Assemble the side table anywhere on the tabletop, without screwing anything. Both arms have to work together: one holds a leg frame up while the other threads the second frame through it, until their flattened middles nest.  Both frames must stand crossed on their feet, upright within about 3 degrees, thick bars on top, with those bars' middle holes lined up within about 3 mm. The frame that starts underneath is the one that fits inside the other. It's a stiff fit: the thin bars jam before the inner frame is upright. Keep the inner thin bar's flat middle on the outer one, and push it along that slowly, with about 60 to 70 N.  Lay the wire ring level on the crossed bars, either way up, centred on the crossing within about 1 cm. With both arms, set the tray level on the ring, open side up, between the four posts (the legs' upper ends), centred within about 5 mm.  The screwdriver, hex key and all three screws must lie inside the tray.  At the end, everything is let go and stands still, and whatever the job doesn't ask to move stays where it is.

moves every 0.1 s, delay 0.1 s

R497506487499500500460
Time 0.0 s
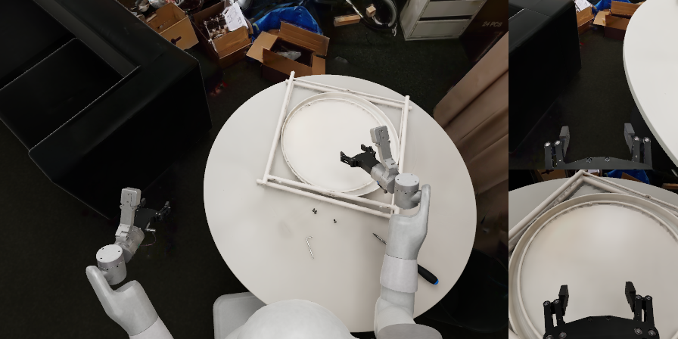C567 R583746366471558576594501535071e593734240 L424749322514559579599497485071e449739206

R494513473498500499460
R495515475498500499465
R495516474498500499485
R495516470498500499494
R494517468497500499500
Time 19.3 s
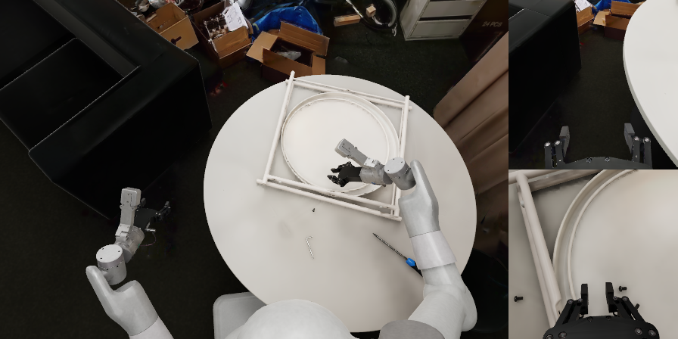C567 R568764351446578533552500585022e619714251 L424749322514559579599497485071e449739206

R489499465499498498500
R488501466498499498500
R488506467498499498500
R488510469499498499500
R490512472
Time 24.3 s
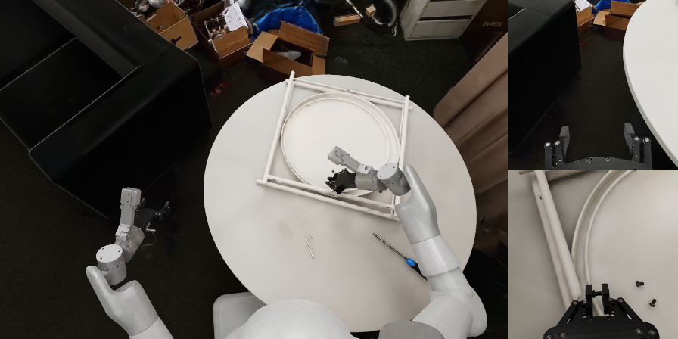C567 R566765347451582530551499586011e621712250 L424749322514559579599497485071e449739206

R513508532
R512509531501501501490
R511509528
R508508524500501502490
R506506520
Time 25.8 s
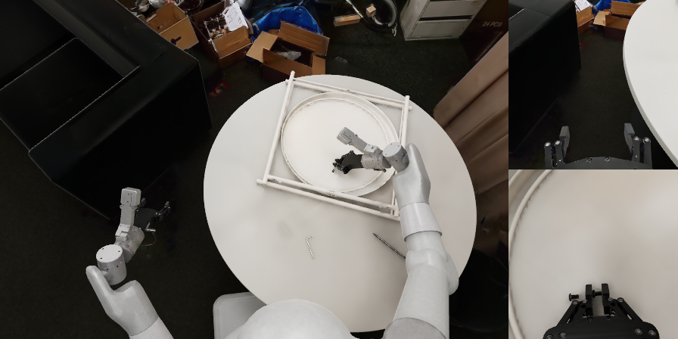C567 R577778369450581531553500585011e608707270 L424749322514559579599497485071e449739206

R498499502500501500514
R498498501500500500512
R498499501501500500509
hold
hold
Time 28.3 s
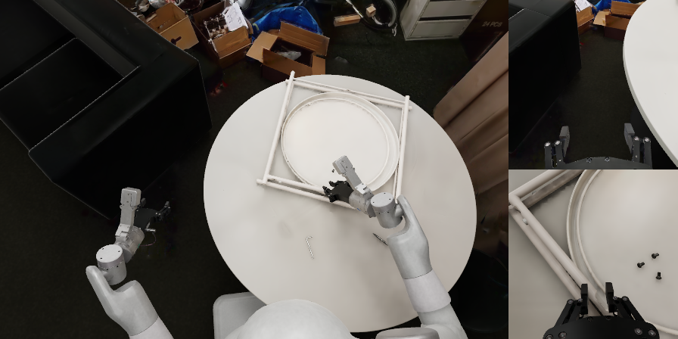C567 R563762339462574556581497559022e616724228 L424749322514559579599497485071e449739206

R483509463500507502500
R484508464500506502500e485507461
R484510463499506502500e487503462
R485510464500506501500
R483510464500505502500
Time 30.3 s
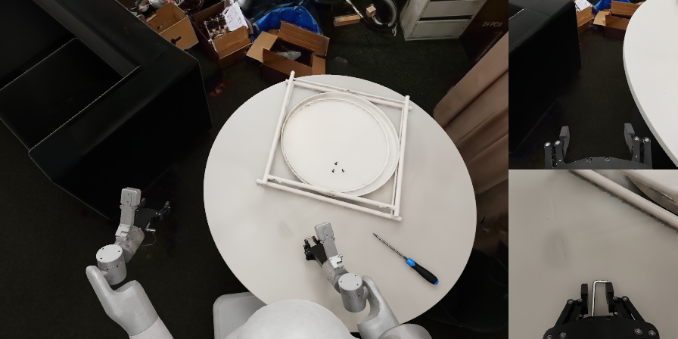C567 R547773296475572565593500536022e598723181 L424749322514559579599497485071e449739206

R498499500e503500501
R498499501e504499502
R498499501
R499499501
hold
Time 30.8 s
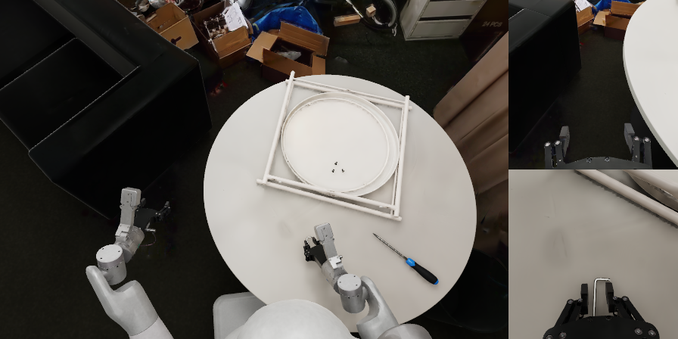C567 R547773296476572565593500536022e599722181 L424749322514559579599497485071e449739206

hold
hold
R500505499500500501493
R500510497500500500493
R501513495500500500495
R501511495
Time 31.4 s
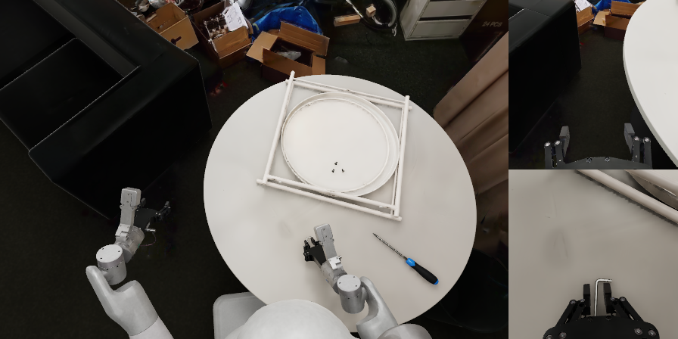C567 R547775296475571565593500536016e599722181 L424749322514559579599497485071e449739206

R501508496
R500507497
R500508498
R501508498
R501507498499499499485
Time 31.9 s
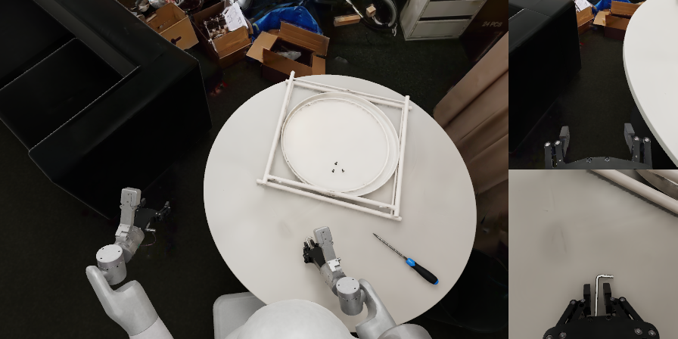C567 R547778295475571566593500536016e599722180 L424749322514559579599497485071e449739206

R500505498499499499485
R500503499500500500493
R500502499
R501503498
R501503498
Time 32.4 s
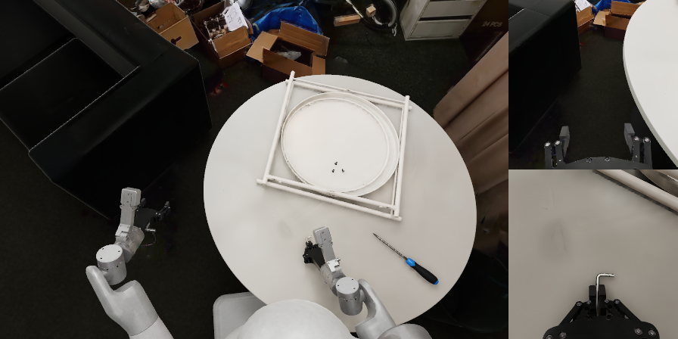C567 R547779295475571566593500536003e599722181 L424749322514559579599497485071e449739206

R501503498
R501502498
R501502499
R501502499
R501502499
R500502499
R500502499
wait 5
R501491504
R502481509
R502477523
R502477536504499502498
R502478539505499502498
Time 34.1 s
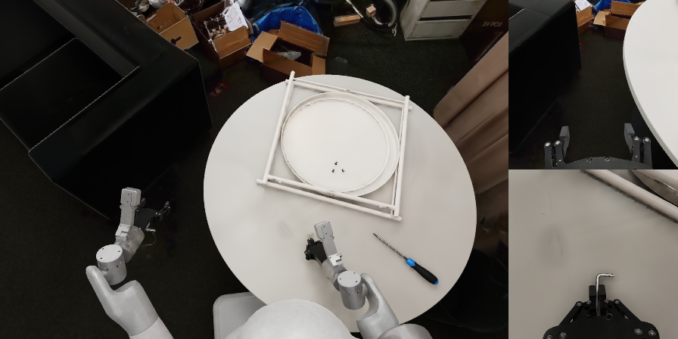C567 R548776299475573563593501536003e599724184 L424749322514559579599497485071e449739206

R504481539504500501498
R504481540504500501498
R504479542504499501498
R502484528503499501498
R503484529504500501498
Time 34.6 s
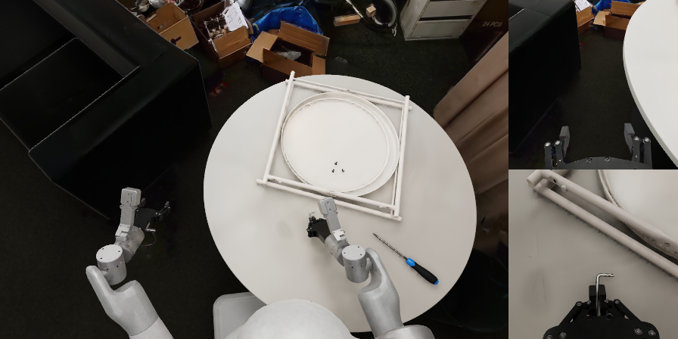C567 R550769315473571565593501537003e598732199 L424749322514559579599497485071e449739206

R503486533503500501498
R505482540504500501498
R503485527503499501498
R504486528503499500498e507501526
R504488534
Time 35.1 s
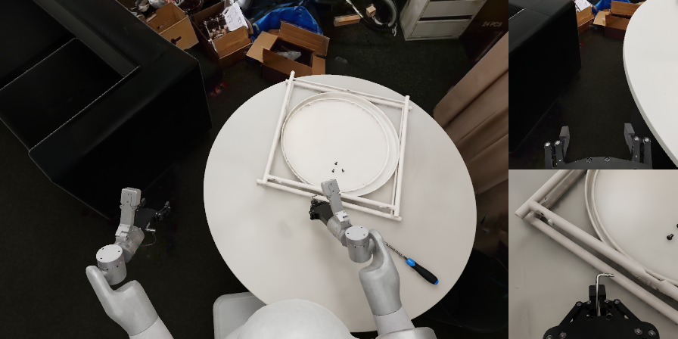C567 R551766328471569566593502538003e598735211 L424749322514559579599497485071e449739206

R506485541504500500498
R502487527504500501498
R503490526503500501498
R504493533e508495530
R507490541e509493536
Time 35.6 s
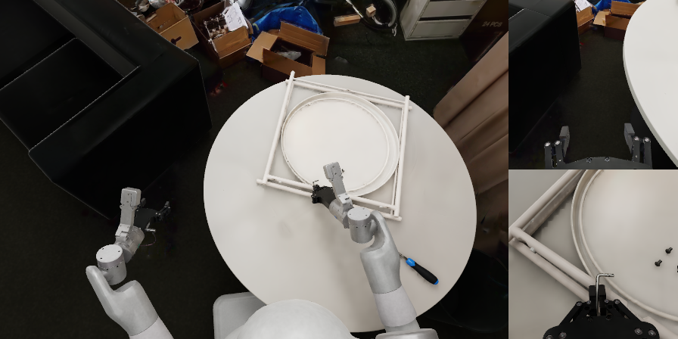C567 R553764342471568567593503538003e599735224 L424749322514559579599497485071e449739206

R506490528503500499498
R505495526503500500498
R507503530
R511504537
R506499525
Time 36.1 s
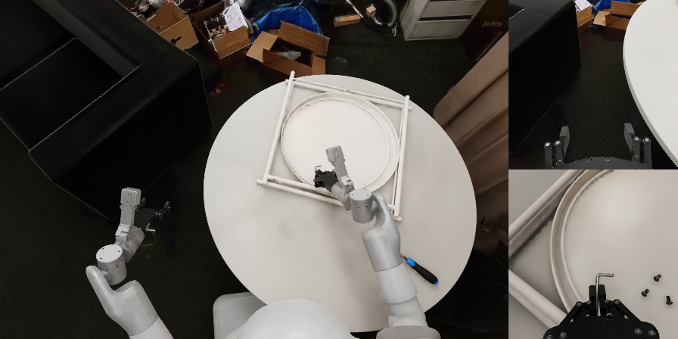C567 R557766357471567568593502538003e601732236 L424749322514559579599497485071e449739206

R506502521502500499498
R506508521501500499498
R508509521
R506505519502501499498
R505502515
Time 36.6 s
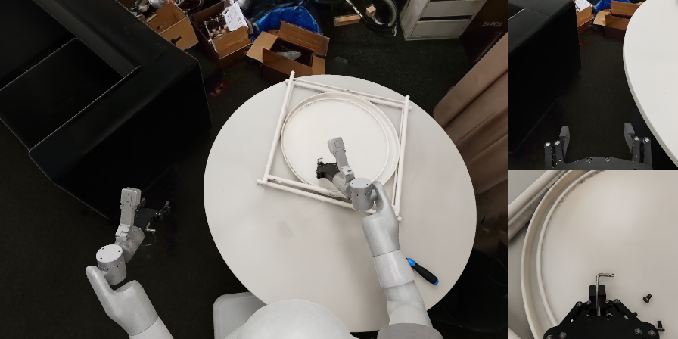C567 R561772366472568568593501537003e601730244 L424749322514559579599497485071e449739206

R501502511
R500502509
R499502507
R499500506
R498500506
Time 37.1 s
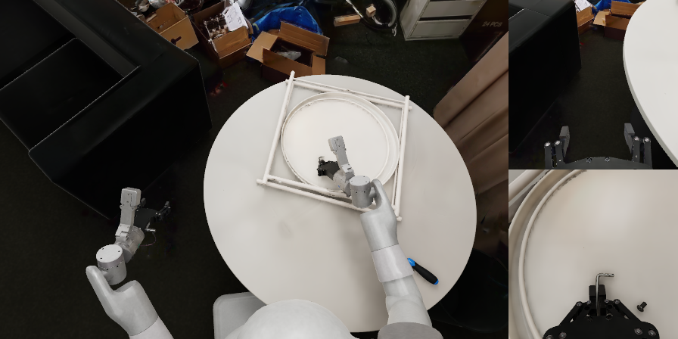C567 R563776369474568568593500536003e600730246 L424749322514559579599497485071e449739206

R498501506
R498500506
R498498505500500500514
R499498502500500500512
R498497502501500500509
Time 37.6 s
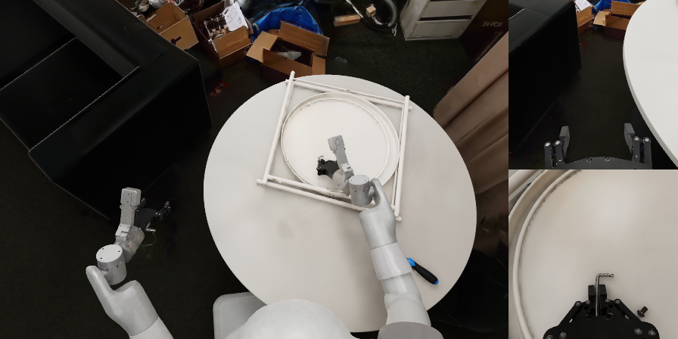C567 R563778371473568568593501536009e599729247 L424749322514559579599497485071e449739206

R499496502
R499496502
R499496502
R499497502
R499497502
R499498501
R499498501
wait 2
R500485500
R500471500
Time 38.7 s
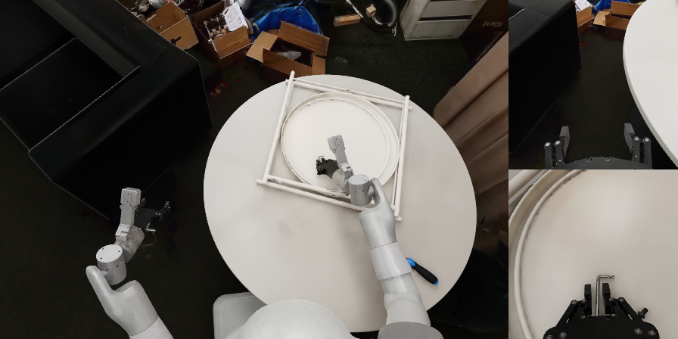C567 R563777371473568569593500536014e600729247 L424749322514559579599497485071e449739206

R511473490500499500535
R521483479499498500535
R519496482498499500523
R518499481498499500506
R520496474498497501500
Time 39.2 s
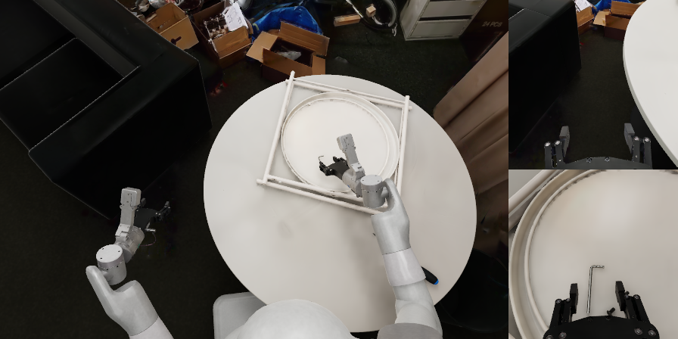C567 R568767365472568567593501538047e606728243 L424749322514559579599497485071e449739206

R527497470498498500500
R520500480
R518501479498498500500
R520497474498497501500
R527497471498498500500
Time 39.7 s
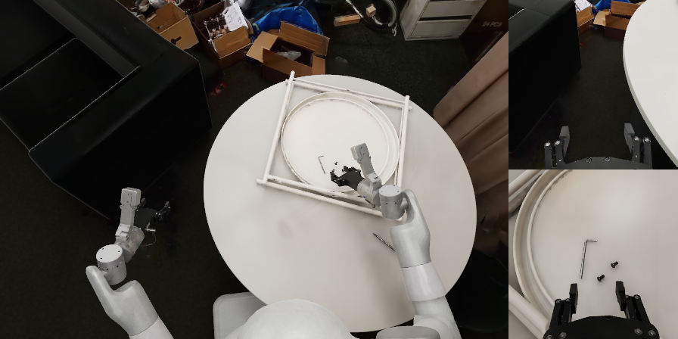C567 R577765354468569565591503542048e615725233 L424749322514559579599497485071e449739206

R517500479
R518501479498499499500
R520498474497497500500
R526498470497497500500
R518500479
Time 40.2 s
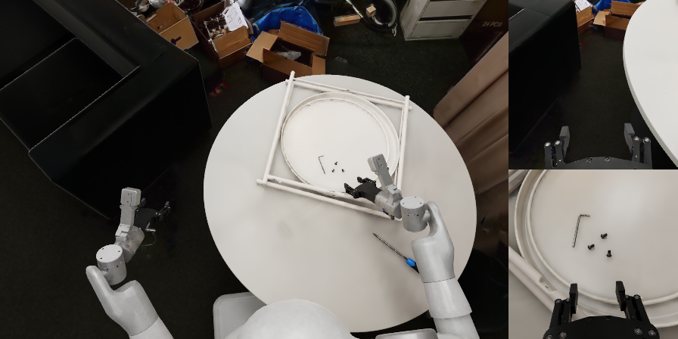C567 R587763343465570562589505545048e623718223 L424749322514559579599497485071e449739206

R517502478498499499500
R519499474498497500500
R525499469497497499500
R517501478497498499500
R516502478497498499500
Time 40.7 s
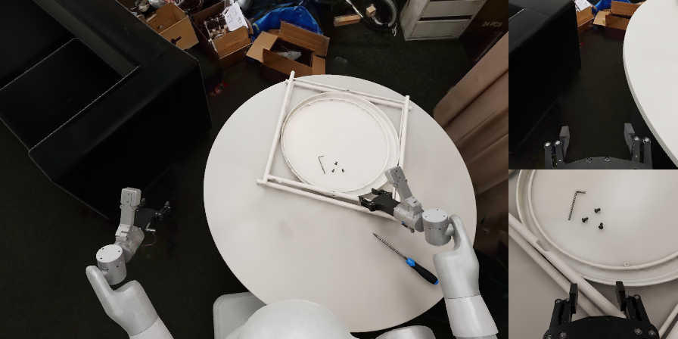C567 R597762331463572559587506548048e629711213 L424749322514559579599497485071e449739206

R519499474497497499500
R524500469497497499500
R516502478498498499500
R516504477497498498500
R519501473497496498500
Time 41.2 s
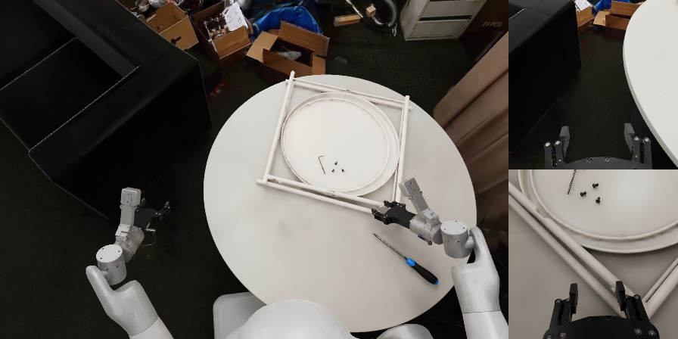C567 R605761320461574555585506552048e632704204 L424749322514559579599497485071e449739206

R523501469497496498500
R516502478497498499500
R516504477497499498500
R520503473497497498500
R522503468496496498500
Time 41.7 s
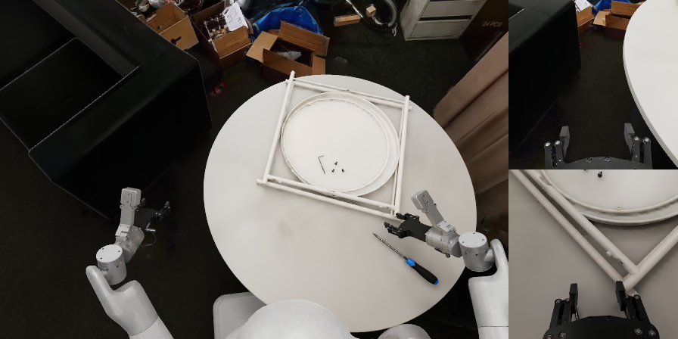C567 R614760309460577550582505557048e633698197 L424749322514559579599497485071e449739206

R516503478497498498500
R516504478497498498500
R519503472497496497500
R523505467496496496500
R515504478497498498500
